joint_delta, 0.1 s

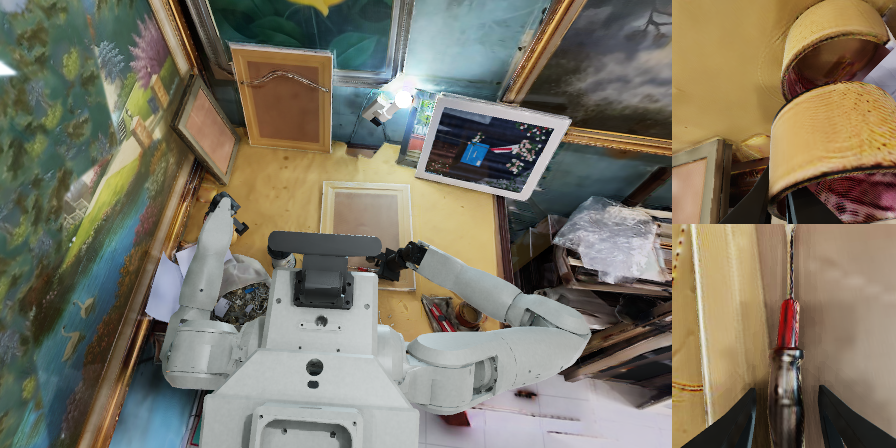R joints -33 -61 71 108 -20 -29 36, 415 -151 36, 5 50 -86, 99 -10 0, 41. L joints 5 26 -2 -101 -88 -31 83, 566 417 111, 35 31 -88, -78 62 -10, 9. Camera -123 -29 1325, 49 3 -87, 7 -100 1

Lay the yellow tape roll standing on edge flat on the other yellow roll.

R500500500500500500500501 L508505480497512471533493
